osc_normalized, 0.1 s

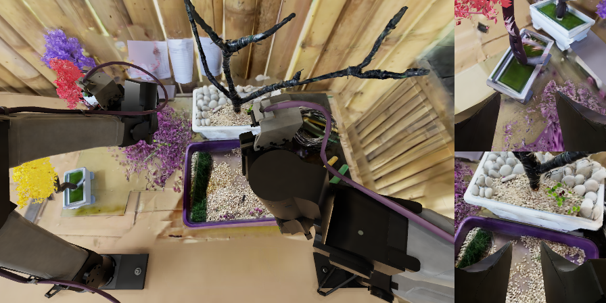R 250 -43 192, 91 25 -32, 27 -96 1, 31. L 407 348 75, 49 84 -25, 86 -51 -2, 60. Camera 66 6 547, 42 0 -91, -1 -100 -1

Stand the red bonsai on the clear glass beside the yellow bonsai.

[0.000, 0.000, 0.000, 0.000, 0.000, 0.000, 0.29, 0.003, 0.008, -0.001, 0.004, 0.004, 0.004, -0.39]
